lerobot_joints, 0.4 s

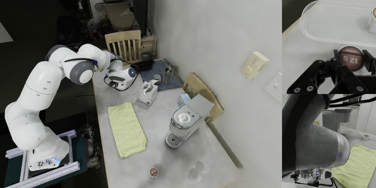R joints 22 45 13 -102 52 132 47, 446 467 44, -38 60 -70, 84 54 0, 46. Camera 361 -472 954, 23 61 -76, 93 -36 0
{"j1.pos": 22.0, "j2.pos": 44.9, "j3.pos": 13.1, "j4.pos": -101.6, "j5.pos": 51.8, "j6.pos": 132.3, "j7.pos": 46.6, "grip.pos": 51}

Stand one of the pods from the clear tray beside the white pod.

{"j1.pos": 18.4, "j2.pos": 34.2, "j3.pos": 11.6, "j4.pos": -107.3, "j5.pos": 49.3, "j6.pos": 125.7, "j7.pos": 48.4, "grip.pos": 7}
